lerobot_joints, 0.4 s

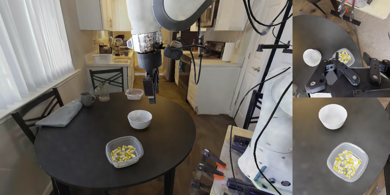R joints 10 -18 15 -136 -2 111 5, 383 162 368, -7 -15 -99, -36 92 -12, 72. Camera 141 576 578, 51 -76 -41, -83 -56 1
{"j1.pos": 10.4, "j2.pos": -18.4, "j3.pos": 14.8, "j4.pos": -135.5, "j5.pos": -1.6, "j6.pos": 111.2, "j7.pos": 4.7, "grip.pos": 82}

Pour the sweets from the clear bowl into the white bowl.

{"j1.pos": 13.8, "j2.pos": 14.0, "j3.pos": 19.1, "j4.pos": -114.5, "j5.pos": -15.5, "j6.pos": 109.2, "j7.pos": 9.4, "grip.pos": 73}
